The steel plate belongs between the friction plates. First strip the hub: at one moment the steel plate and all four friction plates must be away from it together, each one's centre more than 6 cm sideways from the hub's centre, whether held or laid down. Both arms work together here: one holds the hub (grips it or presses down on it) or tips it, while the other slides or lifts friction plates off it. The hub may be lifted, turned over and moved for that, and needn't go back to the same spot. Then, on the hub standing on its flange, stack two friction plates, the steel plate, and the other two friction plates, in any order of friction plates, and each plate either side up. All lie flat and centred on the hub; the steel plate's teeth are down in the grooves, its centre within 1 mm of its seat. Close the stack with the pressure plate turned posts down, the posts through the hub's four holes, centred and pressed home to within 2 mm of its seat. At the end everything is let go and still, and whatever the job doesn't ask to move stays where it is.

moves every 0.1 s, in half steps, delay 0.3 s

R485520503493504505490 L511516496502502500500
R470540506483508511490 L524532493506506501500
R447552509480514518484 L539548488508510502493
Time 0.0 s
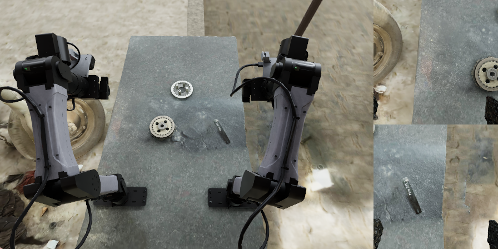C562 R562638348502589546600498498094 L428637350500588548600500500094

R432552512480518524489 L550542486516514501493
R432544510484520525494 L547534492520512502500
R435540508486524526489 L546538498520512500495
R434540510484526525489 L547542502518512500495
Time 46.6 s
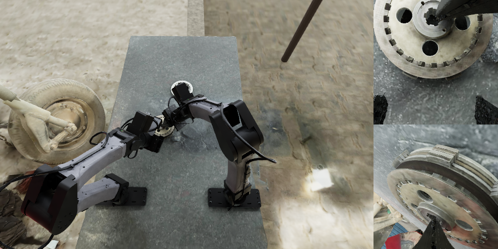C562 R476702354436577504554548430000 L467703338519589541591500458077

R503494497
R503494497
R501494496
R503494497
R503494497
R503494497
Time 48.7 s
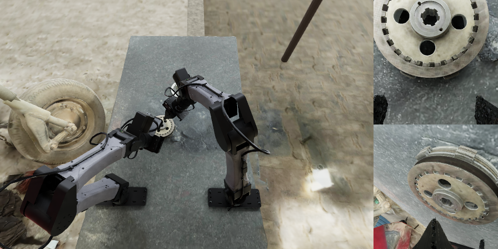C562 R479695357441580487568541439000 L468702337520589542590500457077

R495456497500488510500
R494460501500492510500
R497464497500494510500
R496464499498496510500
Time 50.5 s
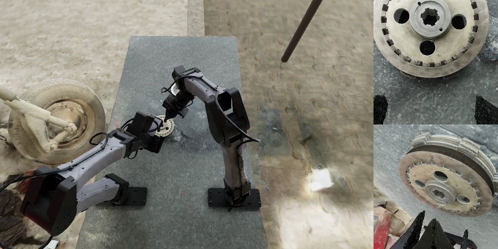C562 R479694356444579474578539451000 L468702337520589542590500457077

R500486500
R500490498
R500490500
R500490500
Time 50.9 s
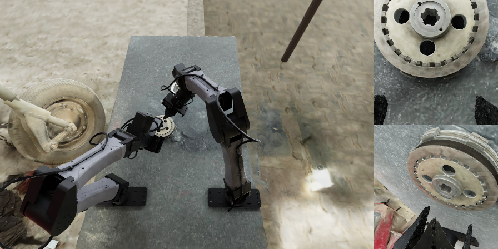C562 R478692356443578474577541451000 L468702337520589542590500457077

R500490500
R500490500
R500490500
R500504500
R500520500503498505500
R498526500
R498532500502498502500
R497530505500496500500
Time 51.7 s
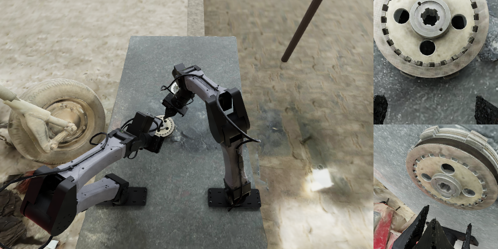C562 R478692356443577473577541451000 L468702337520589542590500457077

R496538507500494500500
R497546505498494500500
R496544507
R494538509500496500500
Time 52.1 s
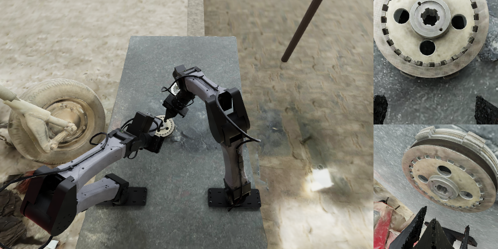C562 R479694355443577472578541452000 L468702337520589542590500457077

R494538511500496500500
R494538511
R493534513
R491530514502498502500
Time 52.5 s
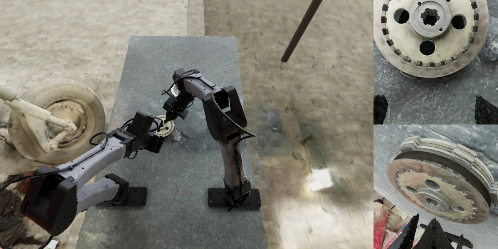C562 R479699355444577469579538453000 L468702337520589542590500457077

R491528514
R491528512
R493524513
R494528511
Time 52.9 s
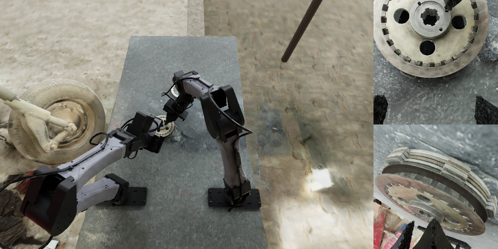C562 R479702355445577467580537452000 L468702337520589542590500457077

R494528511
R494528511
R494528511
R494530511
R494530511
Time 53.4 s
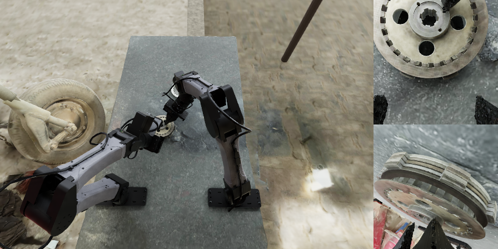C562 R479703355444576466580537452000 L468702337520589542590500457077

R496530511
R496532511
R496532511
R496532511
R496532511
R496534511
R498532510505498497500
R500530508505498495500
R500530508505498495500
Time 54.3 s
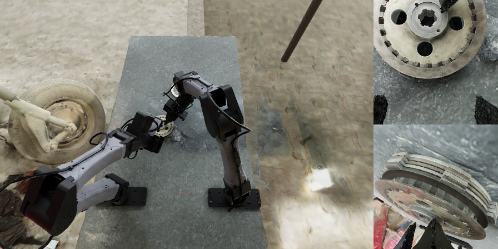C562 R478703355443575466579538452000 L468702337520589542590500457077

R500530508505498495500
R500530508505498495500 L498502510502498498500
R500530508505498495500 L496504518504496499500
R500530508505498495500 L499512524507496497500
R503528507505498495500 L503520525506500499500
R505528507505500495500 L502520521
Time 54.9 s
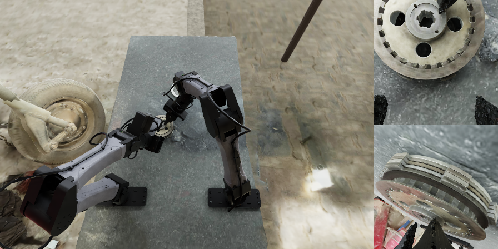C562 R478703355442574466579539452000 L468702338520588543590500457077

R505526507505500495500 L500520518
R505526507504498493500 L500518518
R505526505504498493500 L497520514
R505524505504498493500 L496520511498498502500
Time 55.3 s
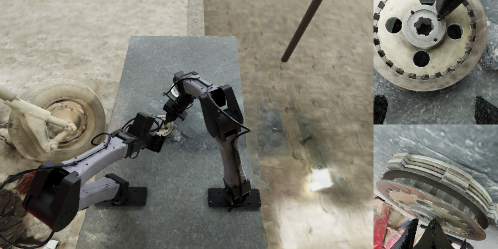C562 R478703355442574466578539452000 L469704339521587544590500457077

R505524507504500493500 L496520511
R505522507503500495500 L496518509
R505522507503500495500 L494520507497498503500
R505522505504500493500 L491520504
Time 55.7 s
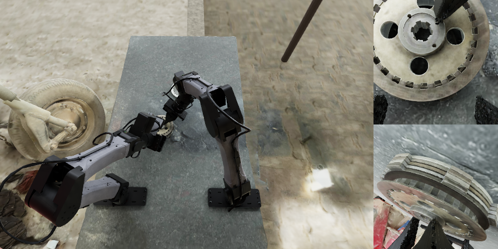C562 R478703355442574467578540452000 L470706341521587545590500457077

R503522505504498493500 L491518504
R503522505504498493500 L491514502
R505520507504500493500 L493510505
R505520507504500493500 L491510502
